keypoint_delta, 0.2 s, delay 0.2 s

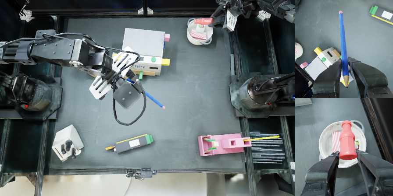R 278 789 549, -62 77 16, 25 0 97, 27. L -45 580 199, 43 90 -1, -69 32 -65, 10. Camera 906, 0 97 25, 100 0 0

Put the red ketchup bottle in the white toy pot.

R500500500504500515496500485 L546499456505498529493501512
